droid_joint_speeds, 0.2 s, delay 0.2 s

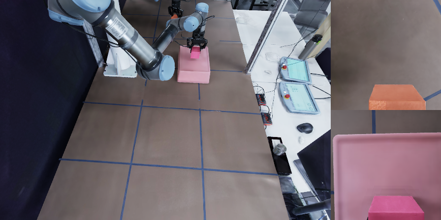R joints 39 -30 75 -98 115 151, 556 -6 169, 0 0 -100, -100 3 0, 60. L joints -48 -87 -117 -101 -121 -114, 396 460 146, 0 0 -100, 88 -47 0, 58. Camera 412 -1133 1017, -4 58 -82, 100 7 0

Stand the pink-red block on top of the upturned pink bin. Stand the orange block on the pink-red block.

[0.00, 0.00, 0.01, -0.01, 0.00, 0.00, 0.77, 0.00, 0.00, 0.00, 0.00, 0.00, 0.00, 0.80]
